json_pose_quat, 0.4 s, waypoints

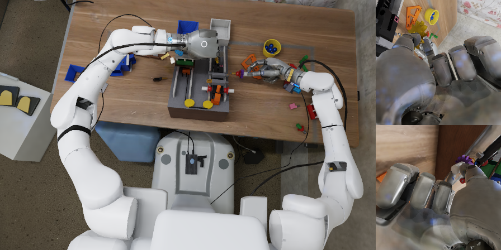R 537 -179 127, -28 86 -43, -75 8 66, 12, tips -56 -150 233, -55 -170 234, -29 -143 139, -8 -144 134, 11 -149 126. L 546 -21 247, 49 -30 -82, 18 -88 43, 4, tips -57 159 216, -58 173 218, -33 153 124, -12 156 120, 8 161 112. Camera 107 43 1037, 20 2 -98, 8 -100 0
{"right": {"position": [0.537, -0.179, 0.127], "rotation": [0.114, -0.433, 0.727, 0.520], "gripper": 0.012, "thumb": [-0.056, -0.150, 0.233], "index": [-0.055, -0.170, 0.234], "middle": [-0.029, -0.143, 0.139], "ring": [-0.008, -0.144, 0.134], "little": [0.011, -0.149, 0.126]}, "left": {"position": [0.546, -0.021, 0.247], "rotation": [0.195, 0.943, 0.144, 0.229], "gripper": 0.004, "thumb": [-0.057, 0.159, 0.216], "index": [-0.058, 0.173, 0.218], "middle": [-0.033, 0.153, 0.124], "ring": [-0.012, 0.156, 0.120], "little": [0.008, 0.161, 0.112]}}

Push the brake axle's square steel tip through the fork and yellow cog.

{"right": {"position": [0.552, -0.154, 0.127], "rotation": [0.123, -0.426, 0.726, 0.526], "gripper": 0.000}, "left": {"position": [0.575, -0.036, 0.215], "rotation": [0.123, 0.961, 0.079, 0.233], "gripper": 0.000, "thumb": [-0.058, 0.159, 0.216]}}
